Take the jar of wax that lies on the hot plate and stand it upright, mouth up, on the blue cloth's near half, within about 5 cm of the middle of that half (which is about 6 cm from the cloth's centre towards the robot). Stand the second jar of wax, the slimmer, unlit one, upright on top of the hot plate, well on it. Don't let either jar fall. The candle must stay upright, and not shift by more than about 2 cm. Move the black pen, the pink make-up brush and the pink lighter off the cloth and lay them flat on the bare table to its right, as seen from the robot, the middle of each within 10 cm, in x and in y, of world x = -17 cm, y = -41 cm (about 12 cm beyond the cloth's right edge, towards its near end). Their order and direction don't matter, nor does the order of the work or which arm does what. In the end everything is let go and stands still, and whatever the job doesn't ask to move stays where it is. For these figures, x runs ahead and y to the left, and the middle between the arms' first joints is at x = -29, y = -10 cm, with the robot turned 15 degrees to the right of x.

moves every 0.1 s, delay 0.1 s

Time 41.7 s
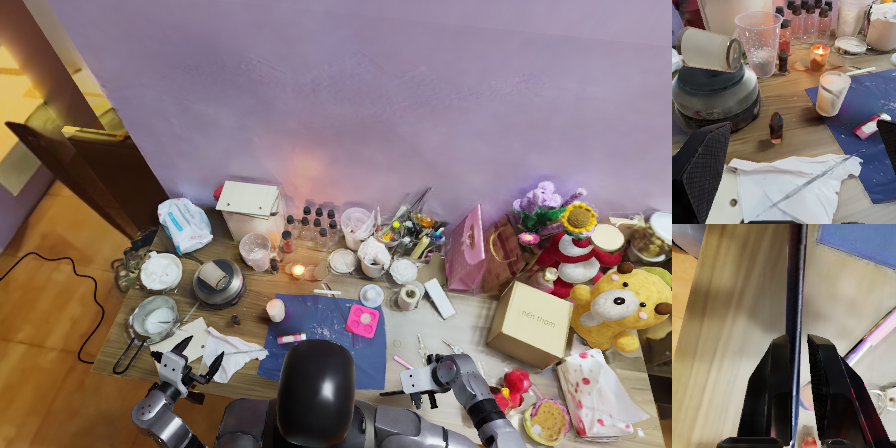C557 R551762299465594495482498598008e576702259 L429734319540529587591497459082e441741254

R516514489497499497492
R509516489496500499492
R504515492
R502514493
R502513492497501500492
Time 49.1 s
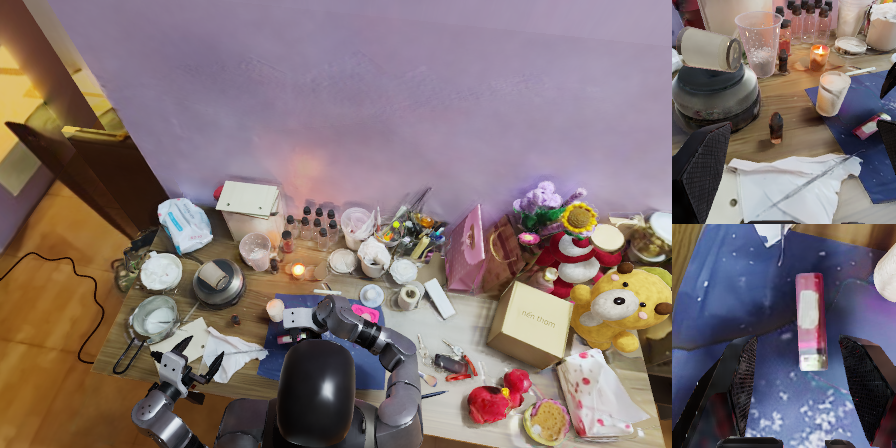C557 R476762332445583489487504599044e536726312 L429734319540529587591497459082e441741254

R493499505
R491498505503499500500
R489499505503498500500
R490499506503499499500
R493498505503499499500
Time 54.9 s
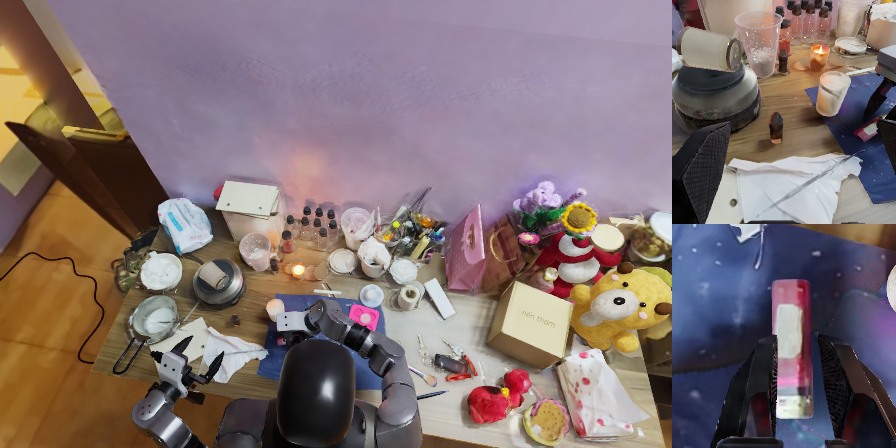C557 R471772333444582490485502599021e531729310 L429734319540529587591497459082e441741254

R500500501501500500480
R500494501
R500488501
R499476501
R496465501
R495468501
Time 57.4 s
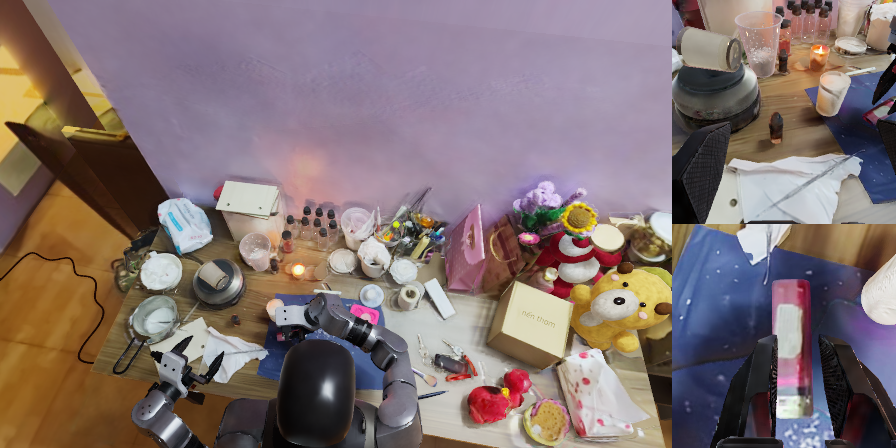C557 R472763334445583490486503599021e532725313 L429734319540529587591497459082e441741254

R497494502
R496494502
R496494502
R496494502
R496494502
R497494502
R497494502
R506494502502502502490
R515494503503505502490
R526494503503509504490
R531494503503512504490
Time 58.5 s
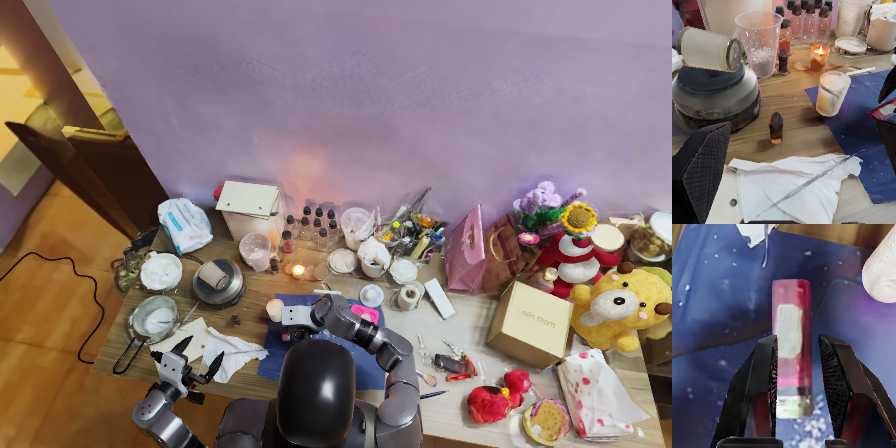C557 R476763334445583491490504599021e535726312 L429734319540529587591497459082e441741254

R534493503503513505490
R534491504504513504490
R535490504504513504490
R534491504504513503490
R534490505504514503490
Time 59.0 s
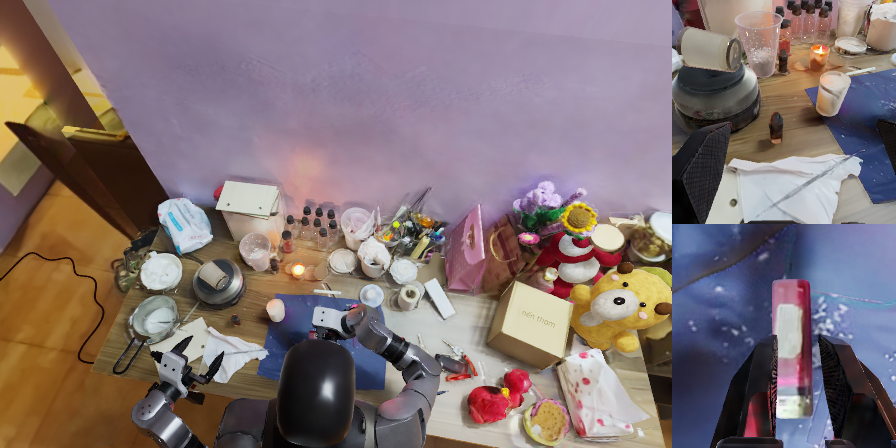C557 R493764334442581504511503599021e550731303 L429734319540529587591497459082e441741254

R535491505504514502490
R535491505504514502490
R535491505504514501490
R537490505504515501490
R536491504503514500490
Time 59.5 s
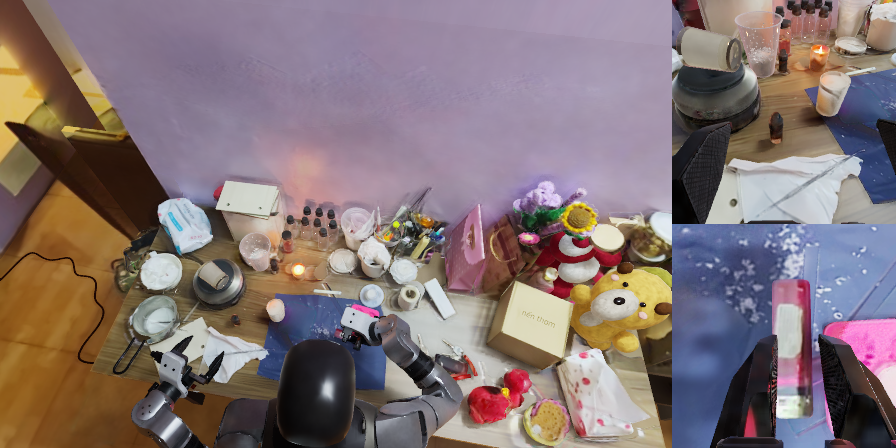C557 R512764333444581520536502593021e560732291 L429734319540529587591497459082e441741254

R536492504503515500490
R538492505503515500490
R537493504502515499490
R538494504502514499490
R539496503502515499490
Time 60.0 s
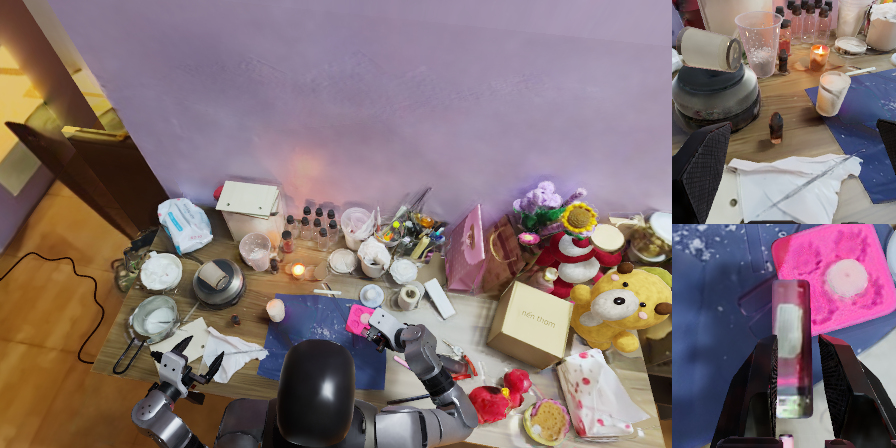C557 R529763333452581532557502582021e566731280 L429734319540529587591497459082e441741254

R536497503502514499490
R532500504501512499490
R527504504501509499490
R522506503500507499490
R514508503501504499490
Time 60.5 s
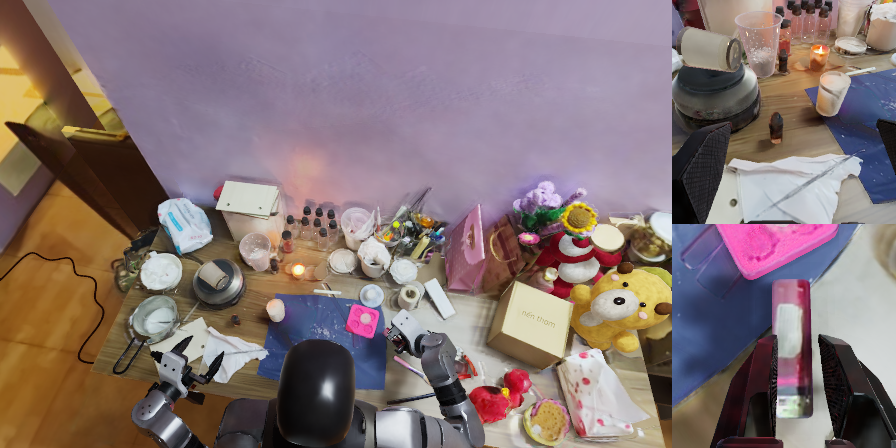C557 R542765332459582539572503570021e567731274 L429734319540529587591497459082e441741254

R508509503
R504510503
R502509503
R501508502
R501506502
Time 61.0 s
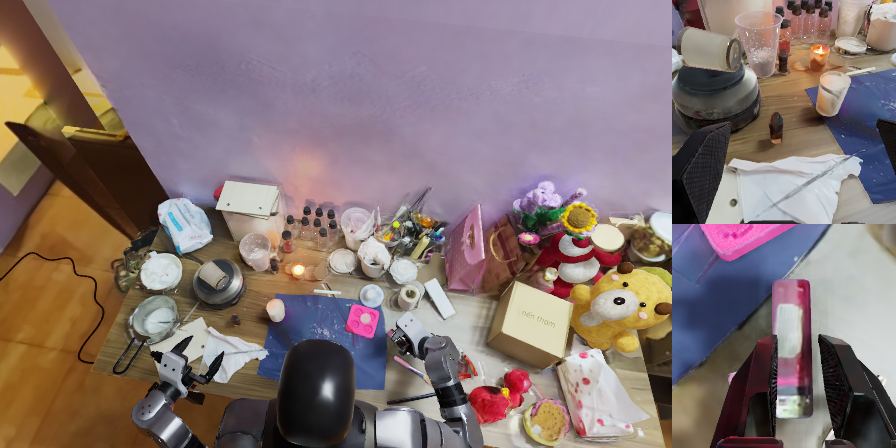C557 R545769332460582540574503568021e567731272 L429734319540529587591497459082e441741254

R501506501
R501507501
R500506501
R500503502501500499514
R500501501501500499514
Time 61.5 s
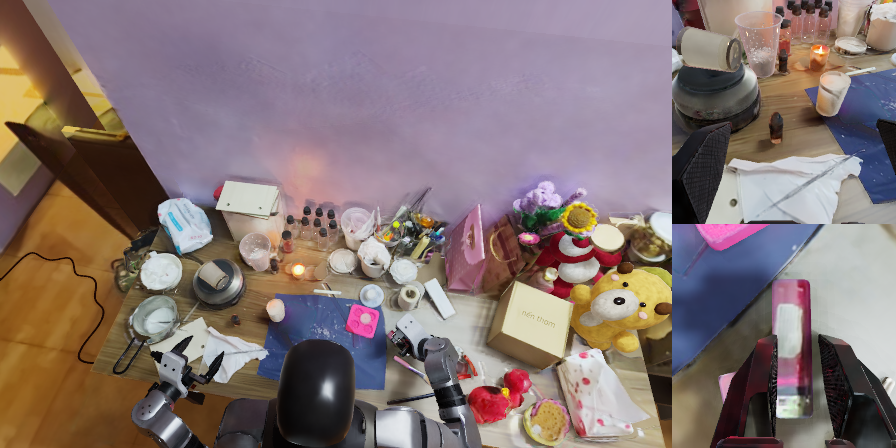C557 R545772333460582540574503567021e566732271 L429734319540529587591497459082e441741254

R500500501501500499511
hold
hold
hold
hold
hold
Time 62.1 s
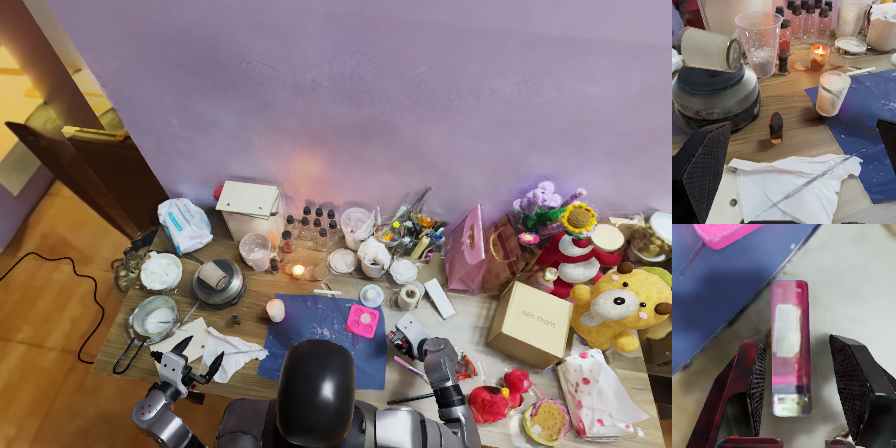C557 R545773333461582541574502567033e566733271 L429734319540529587591497459082e441741254

hold
hold
hold
R500494500 L499500504501498500500
R500488500 L497500508502496500500
R501483500 L496500511502494500500
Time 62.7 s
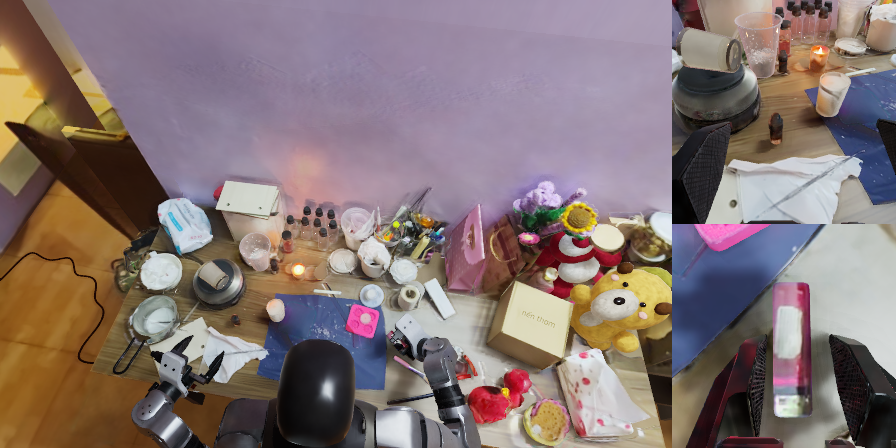C557 R545772333461583541574501567033e566732271 L429734320540528587591497459082e441741254

R501486501 L496501508501495501500e499496494
R503486499 L497501509501495501500e499496493
R505485497 L498499511502495500500
R507483495 L496498514503493500500
R507484494 L496499513503493500500
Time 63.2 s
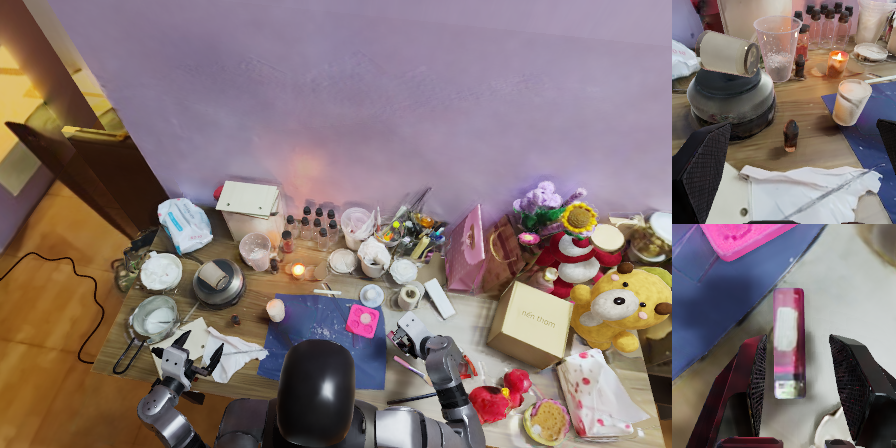C557 R546766332461583541574501567033e568730271 L428734324532526591594499467082e441741254

R507484494 L495500513502492501500
R507483494 L495501513502492501500
R505487496 L496500510501494501500
R507488495 L496500510501494500500
R509488493 L495500512502493501500
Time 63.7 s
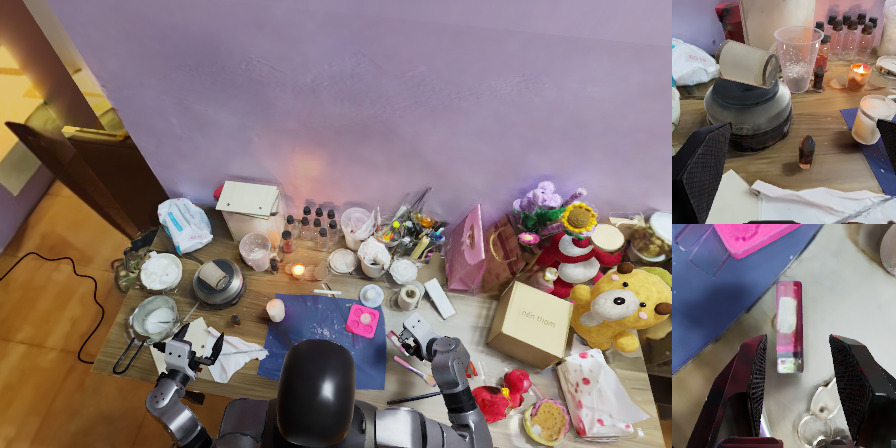C557 R548760329461582541574501567033e570727269 L426734329524523594597499476082e443743258

R510487492 L495499514502492501500
R509486493 L495500514502492501500
R509486492 L495499514502492501500
R510486492 L495500514502492500500
R508488494 L495499515501491500500
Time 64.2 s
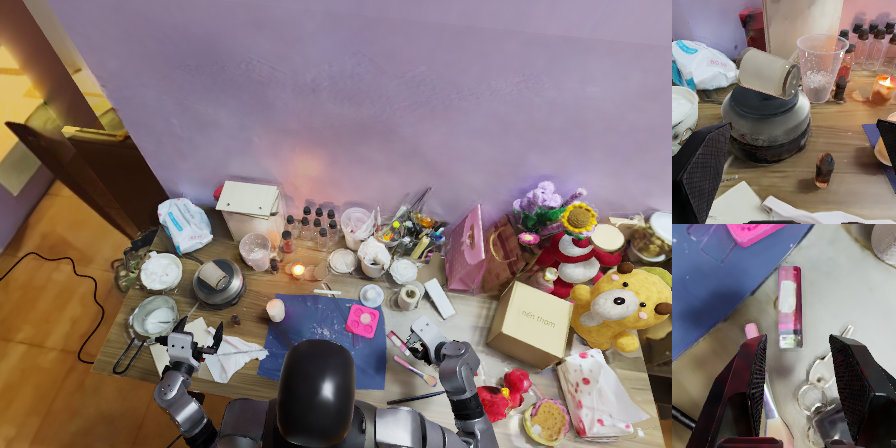C557 R552756325461583541574502567033e571725266 L424734335513521597599500486082e444745262

R506490497 L495499516501491500500
R505491497 L495498517501490500500
R505492497 L495499517501490500500
R505493497 L495499516501491500500e501502510
R504495498 L495499515501490500495e500501511
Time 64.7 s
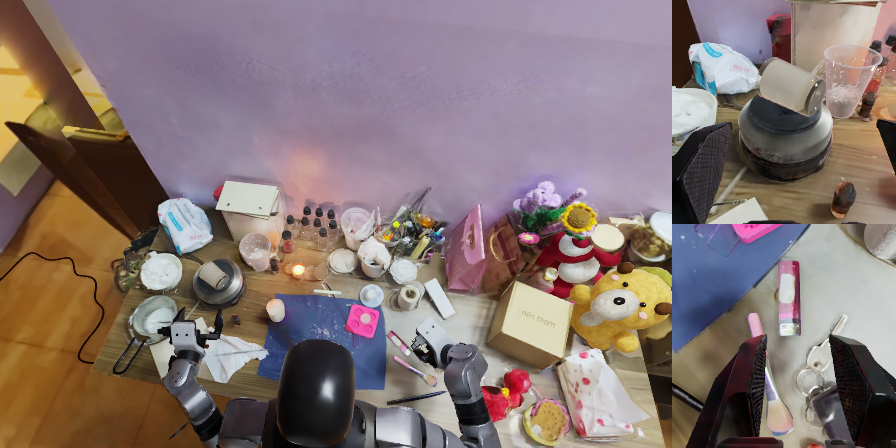C557 R554752323461582541574501567033e572723264 L422734342500519598600500500082e446747268

R503497499 L496497516501490499495
R502498500 L498497518501490498500
R502498500 L497497517500490499500
R502499500 L496498514500492500500
R502499500 L497498514499491500500
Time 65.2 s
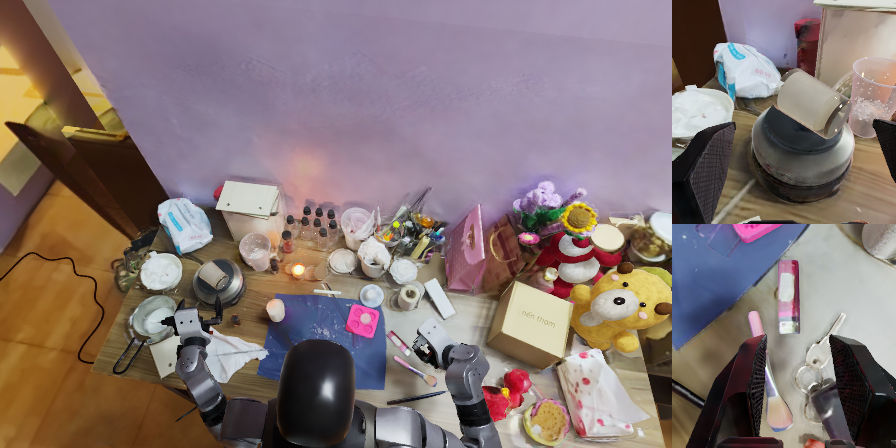C557 R554752323461582542574501567033e572723263 L419733348486519597599498515078e446748275

R502499500 L496497515499490499500
R502499500 L496498517499489498500
R502499500 L496498517499489498500
L498500512498492499500
L499499512498492498500
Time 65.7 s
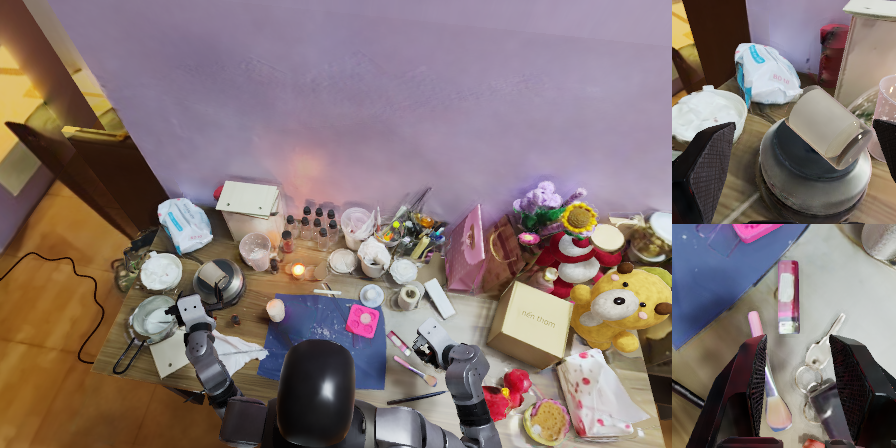C557 R554751323461582542574501567033e572722263 L417732355472521594595496530078e448748283

L499498514497490498500
L499496517497488497500
L499499514497490498500
L499499514496489497500
L500497516495488497500
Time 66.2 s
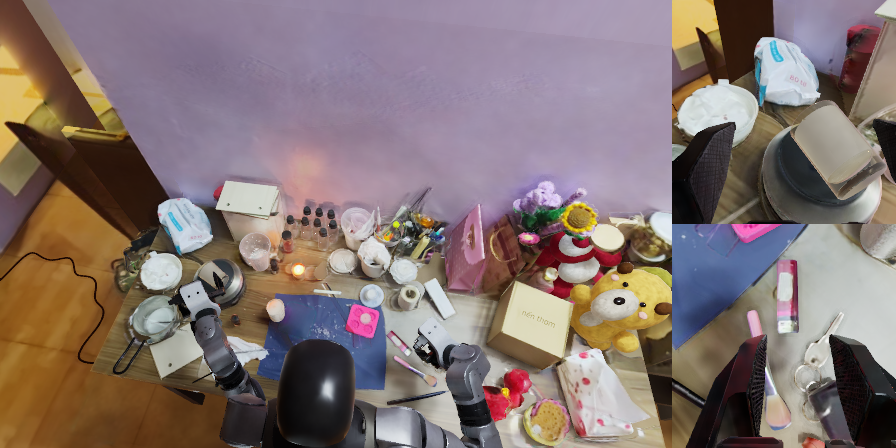C557 R555751323461582542574501567033e572722263 L415732360458526587589494545078e451745293

L501496517495487497500
L501498516493486496500
L502497515492485496500
L503496513493488497500
L504496511491489496495
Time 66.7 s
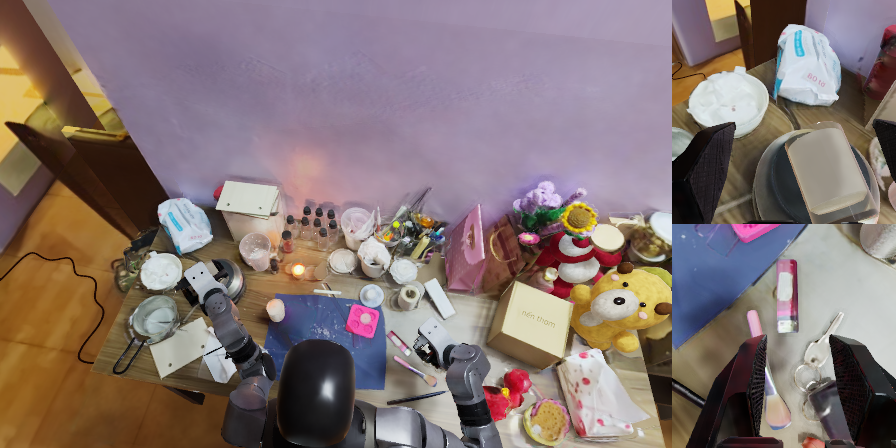C557 R555751323461582542574501567033e572722263 L415731366443537574577493563078e458739306

L505494511490489495495
L506494510492490495500
L506496508489490495500
L507493507488490494500
L507491507491494495500
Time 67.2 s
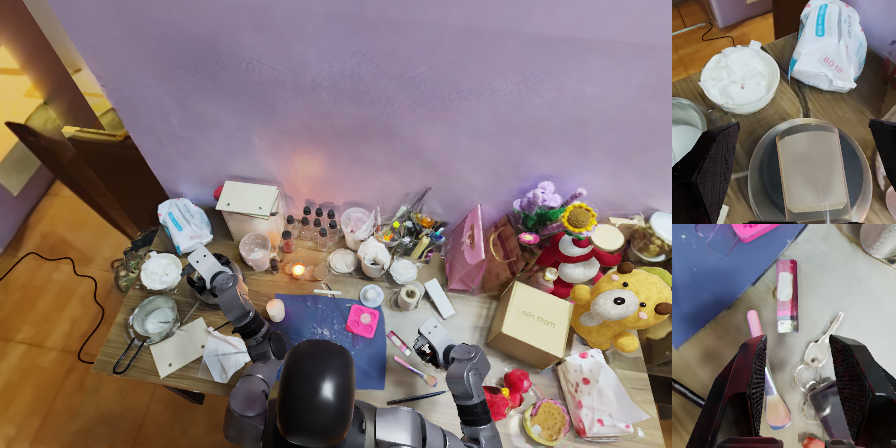C557 R555751323461582542574501567033e572722263 L415732369437551559566496575073e463730315

L507494504488495494500
L508493503486495492500
L509491502486497492500
L508495499487499493500
L507495498488500494500
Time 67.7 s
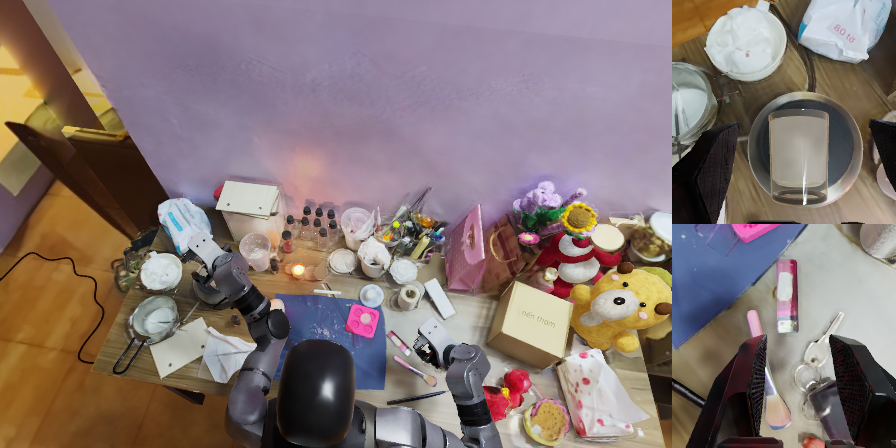C557 R555751323461582542574501567033e572722263 L418732370442571539559504581073e465714322

L506491501493501496500
L505492501495502498500
L504492501496502499500
L503490501497502499500e502483502
L504490501497503499500
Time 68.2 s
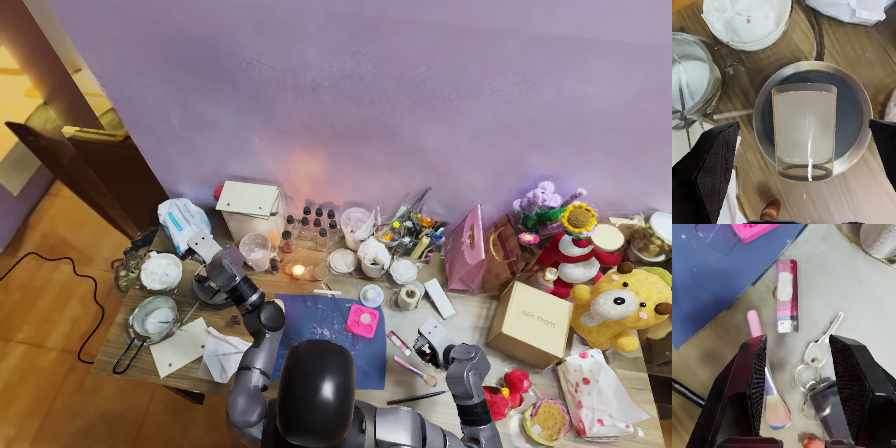C557 R555751323461582542574501567033e572722263 L420734368449581529559509580073e463708324

L503491501497503499500
L504491503498503499500
L504490503499503499500
L503490502499503499500
L502489502
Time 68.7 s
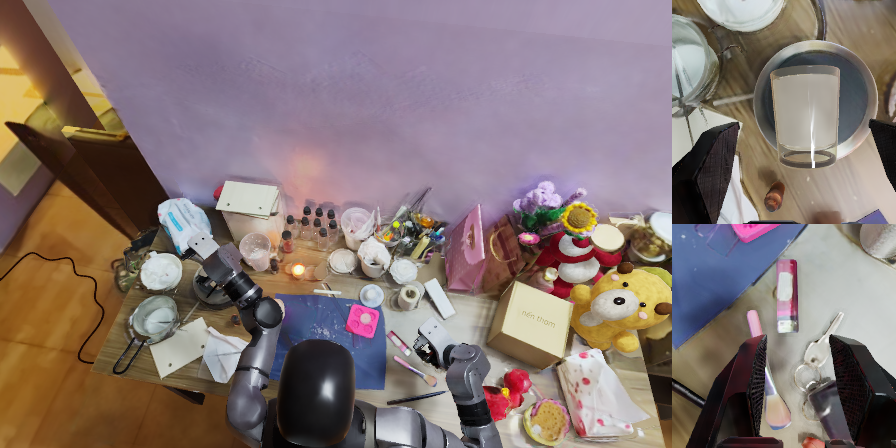C557 R555751323461582542574501567033e572722263 L421736367455586524562510578073e462704324

L501487504500502502500
L500486504501501504500
L500485505502502504500
L499484504502501504500
L499485504502501504500
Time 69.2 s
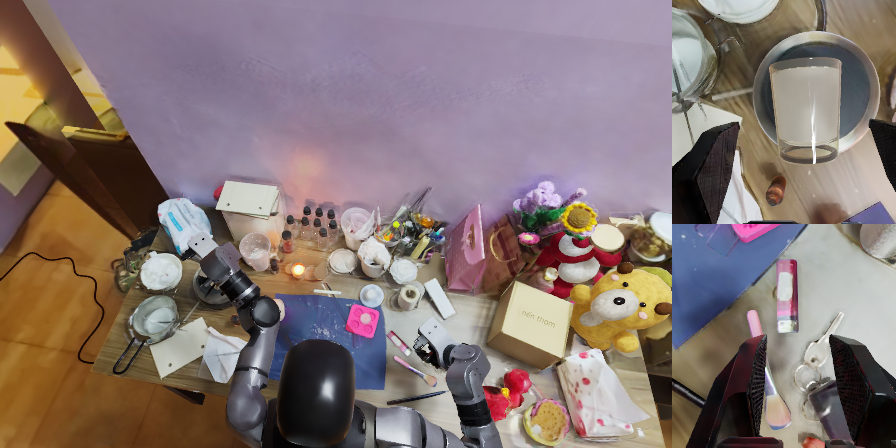C557 R555751323461582542574501567033e572722263 L422737367457588523563510577073e462703324

L500486504502501504500
L499485504502501504500
L499485504502501504500
L499485504502501504500
L499485504502501504500
L499485504502501504500
L499488503502500504500
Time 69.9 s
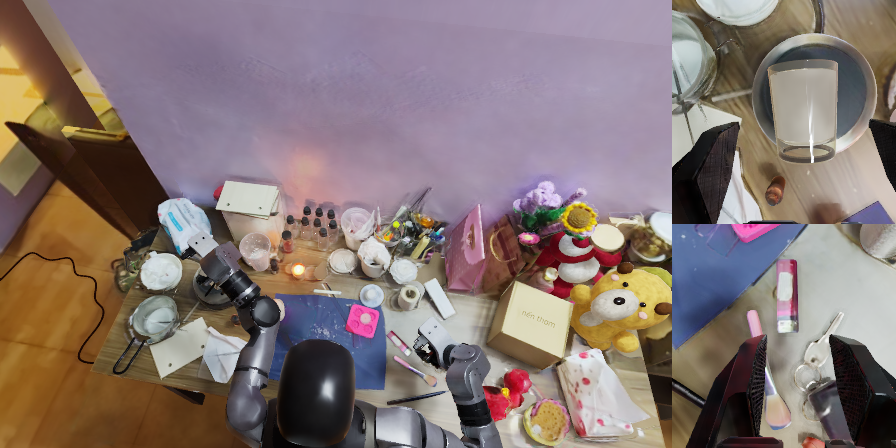C557 R555751323461582542574501567033e572722263 L422736367457587524563510577073e462702324

L499492502
L500496501
L500496501
L500496501
L500497501
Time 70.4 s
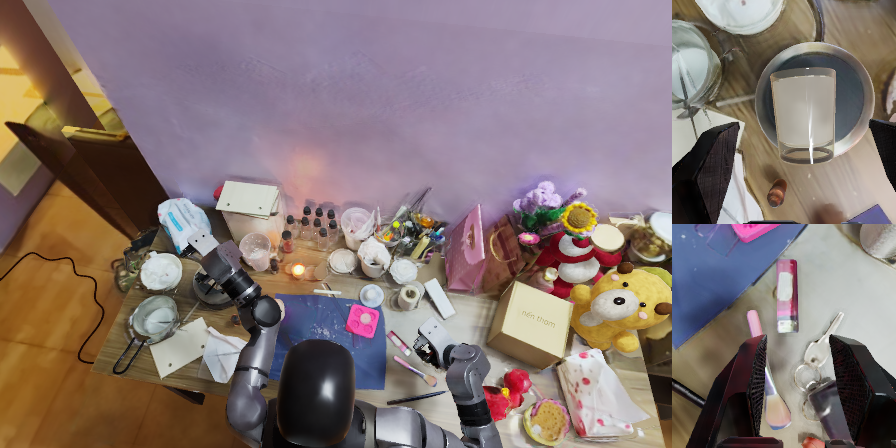C557 R555751323461582542574501567033e572722263 L421734367455586524563511577073e462702324

L500497501
L500497501
L500497501
L500497501
L500498501
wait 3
L499505501500499500500
L498511502500497500500
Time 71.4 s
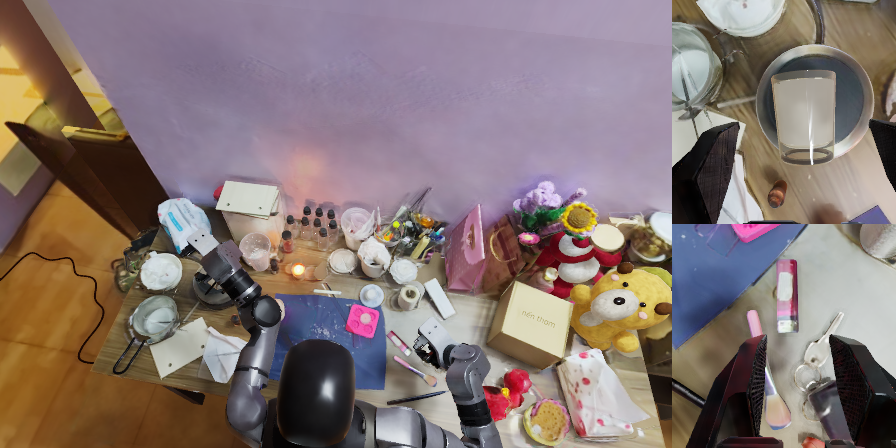C557 R555751323461582542574501567033e572722263 L421733368454585525562511577073e462702324

L498512501500496500500
L499516500499497499500
L498518499
L497520499499498500500
L499519501
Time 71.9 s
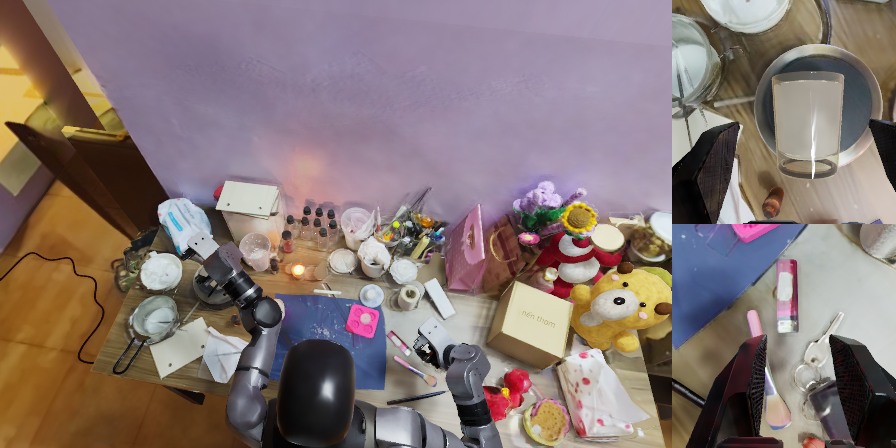C557 R555751323461582542574501567033e572722263 L420737368453585523559511580073e462704324

L500516502501498499500
L500515502
L502515501
L502514501e503503500
L502513502e503502500
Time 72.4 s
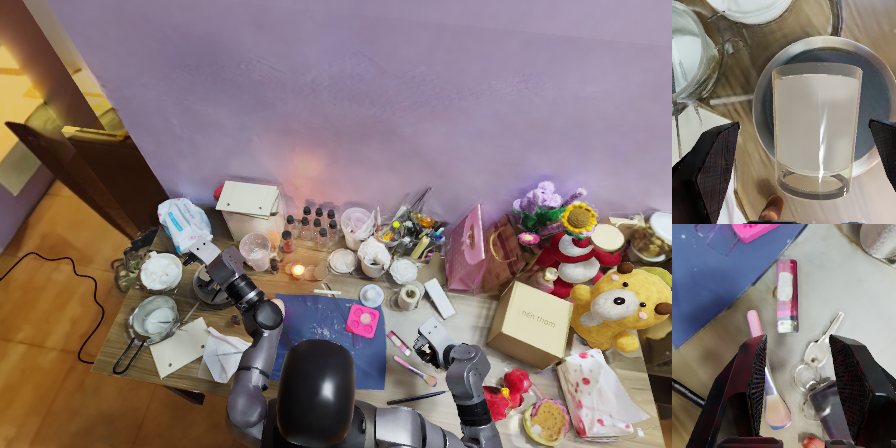C557 R555751323461582542574501567033e572722263 L420744368452585521557512582073e463708324

L499512499
L501507501500501499460
L502505501500501499460
L501504500500501499461
L501504500500501499473
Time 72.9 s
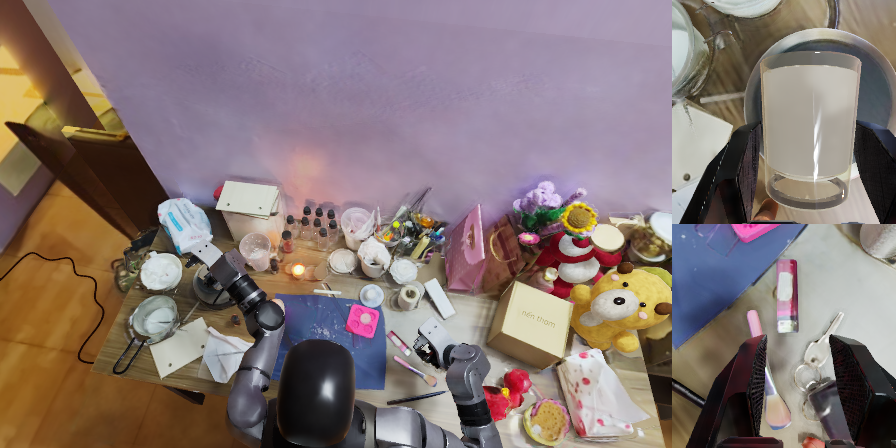C557 R555751323461582542574501567033e572722263 L420747368452585521557511582047e464708324

L501504500500501499473
L500504500500501500473
L501496500
L501487500
L500482500
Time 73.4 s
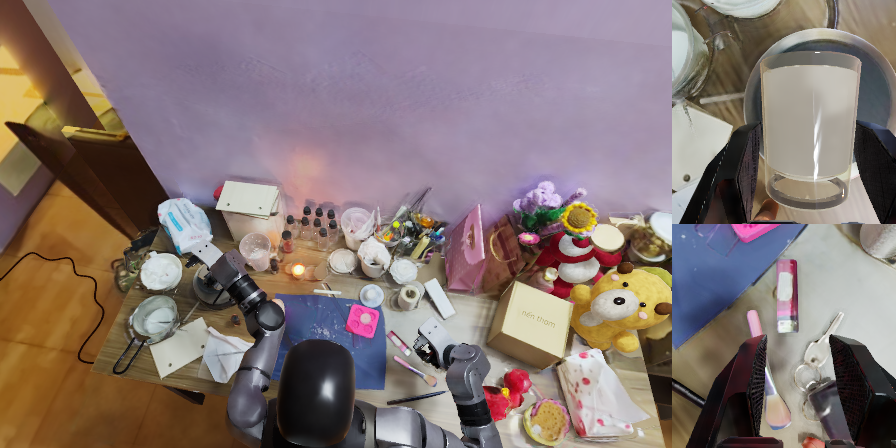C557 R555751323461582542574501567033e572722263 L420746368453585522557511581047e464708324

L498479501
L498487499
L499494499
L498497499
L498497500
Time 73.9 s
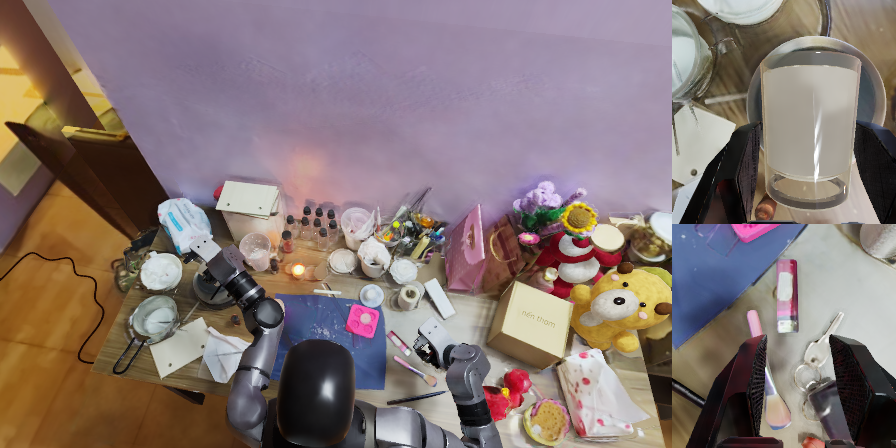C557 R555751323461582542574501567033e572722263 L421742368454586523558510581047e463705324

L498497500
L498496500
L498496500
L498496500
L498497500
L498497500
L499498500
L499498500
L499498500
L499498500
L499498500
L499498500
L499498500
hold
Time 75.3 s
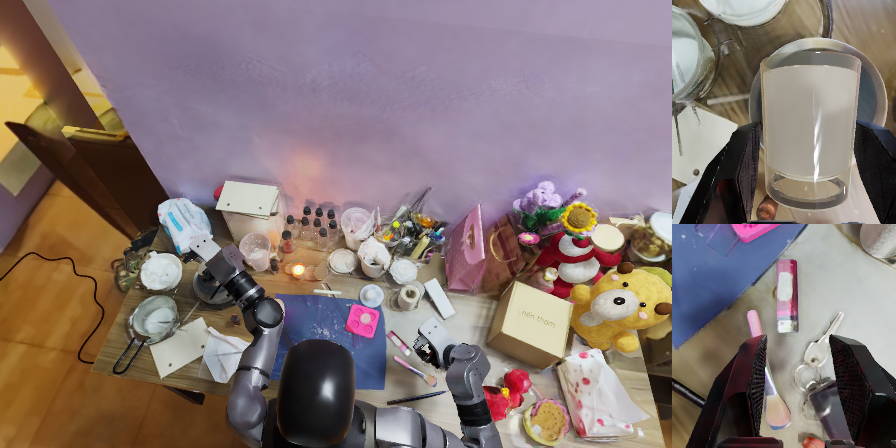C557 R555751323461582542574501567033e572722263 L420741368453585522558511581047e463704324

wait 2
L499499500501497500490
L499498500501494499490
L500498501503488499490
L502498502505484498490
L502499502507481498490
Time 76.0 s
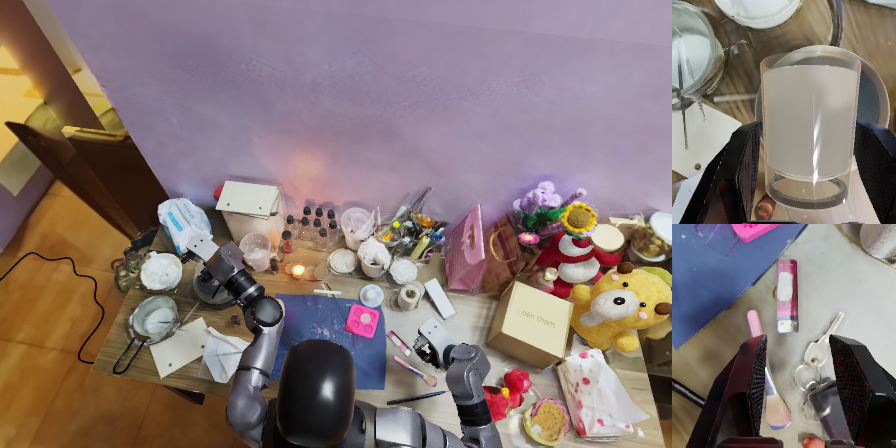C557 R555751323461582542574501567033e572722263 L419739368450585519549510587047e464703324

L503499502507480497490
L503499502506480497490
L504499503506480497490
L504501502507480498490
L504502502507479498490
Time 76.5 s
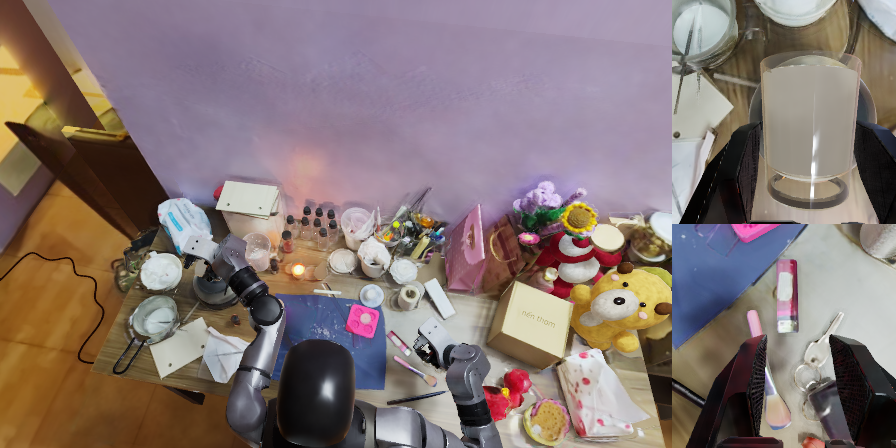C557 R555751323461582542574501567033e572722263 L419738368447584511523501597047e465700324

L503503501506482498490
L505505502505487498490
L504506501504489498490
L503507500503492499490
L504509501502495499490
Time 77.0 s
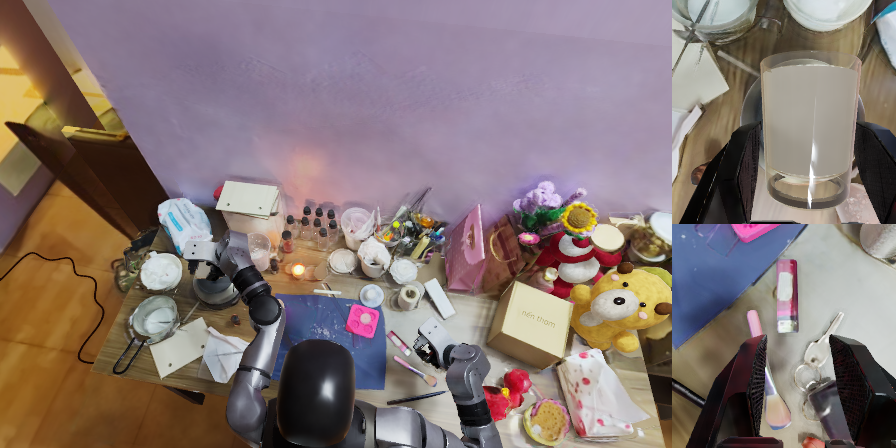C557 R555751323461582542574501567033e572722263 L419738368447584505496492600047e465700324

L502507500500497499490
L502505501
L503505501
L502505500
L502504500
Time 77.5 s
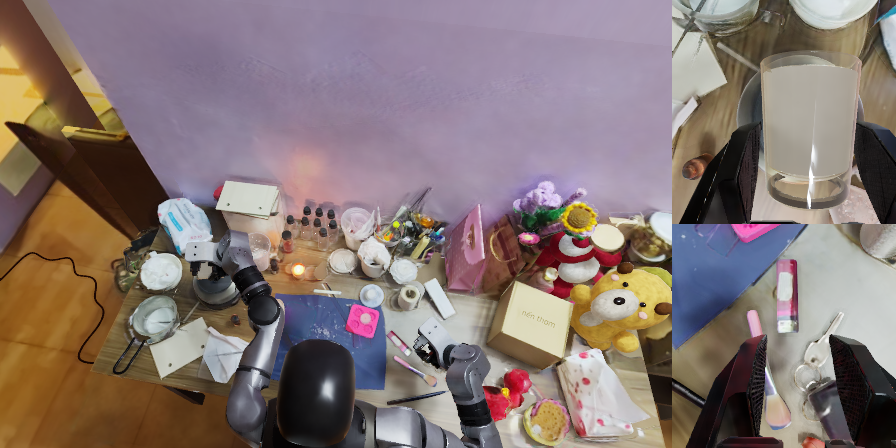C557 R555751323461582542574501567033e572722263 L419739368447585504491490599047e465701324

L502504500
L502505500
L502504500
L502504500
L502504500
L502504500
L502504500
L502504500
L502504500
L501504500
L501503501
L501503501
L501503501
L501503500
L500503500
L500503500
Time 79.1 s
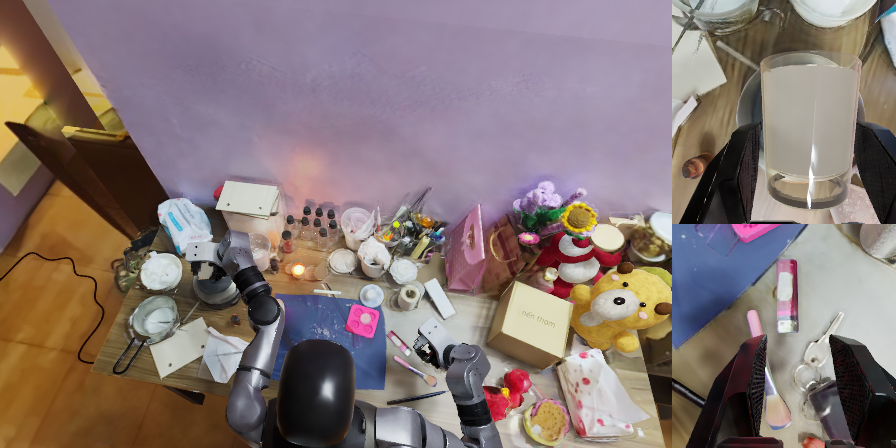C557 R555751323461582542574501567033e572722263 L419739368447585503491491599047e465701324

L501503500
L501503500
L501503500
L501503500
L501505500
L502507500
L502508501
L502506501
L501506501
L501507502
L501508502
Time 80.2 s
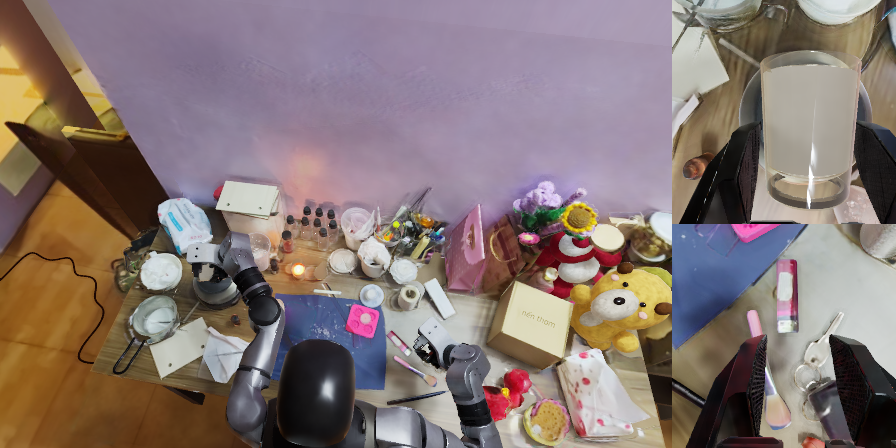C557 R555751323461582542574501567033e572722263 L420741368447585502491492599047e465702324

L501508503
L501506503
L501506503
L501507503
L501508503
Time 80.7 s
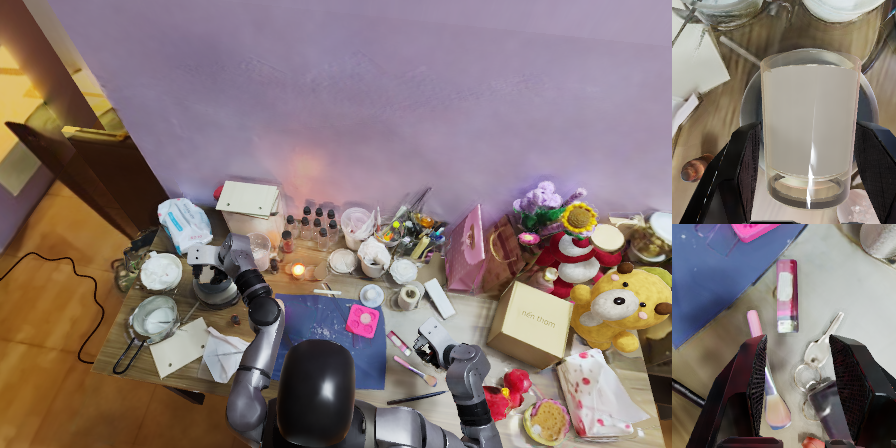C557 R555751323461582542574501567033e572722263 L420743367447585501490492599047e465703324

L501508503
L502506503
L502507503
L501507503
L500508503
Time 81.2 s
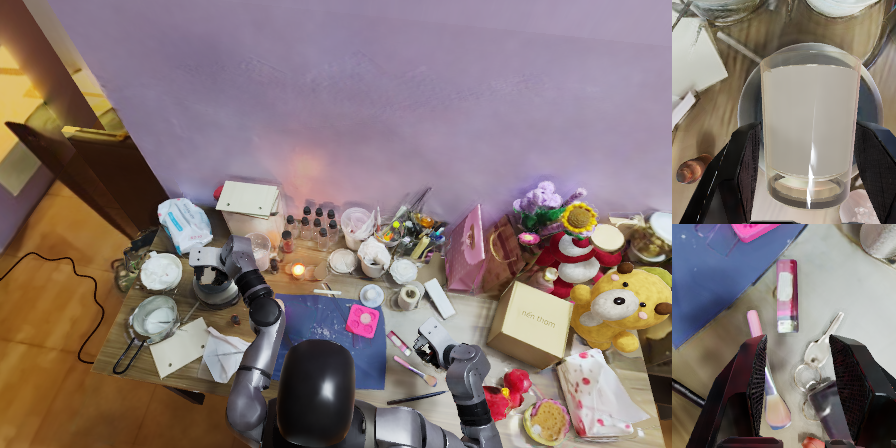C557 R555751323461582542574501567033e572722263 L420745367447585502491493599047e465704324

L500508503
L501506503
L501506503
L501507503
L501509503
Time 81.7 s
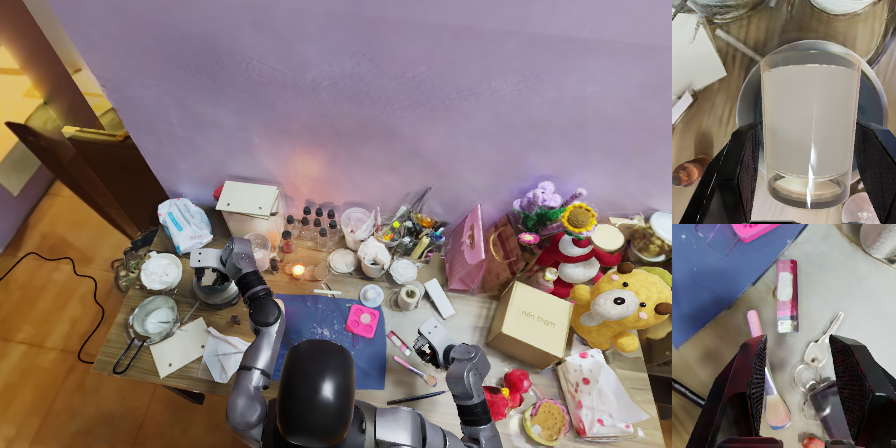C557 R555751323461582542574501567033e572722263 L420747367447585502490492599047e465705324

L500500500500500500490
hold
hold
hold
L501501502500501500514
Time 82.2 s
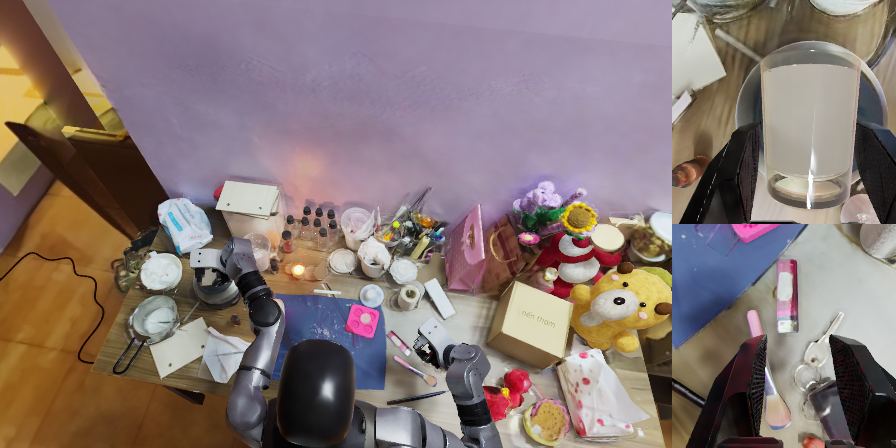C557 R555751323461582542574501567033e572722263 L420747367447585502490492599048e464705324

L501501501500501500510
L501501501500500500508
hold
hold
hold
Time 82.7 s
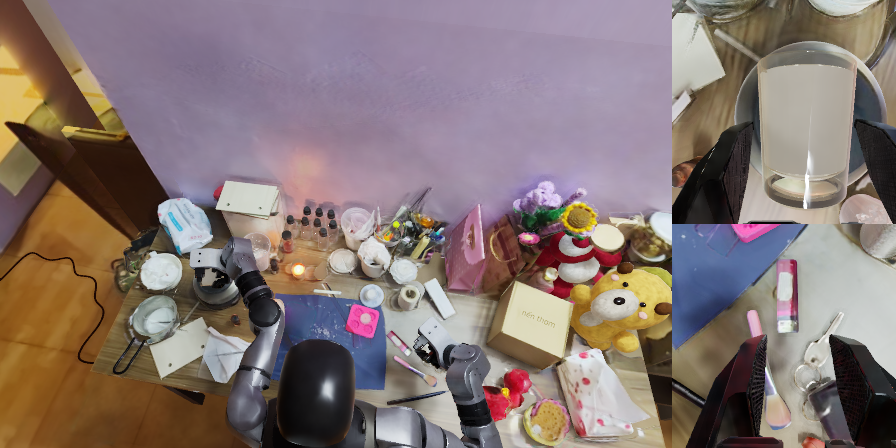C557 R555751323461582542574501567033e572722263 L420747368447585502490492599057e464705324

L500500500503502493511
L500500500506504487511
L500500501509505482506
L501502503510505482500
L502502504510505481500
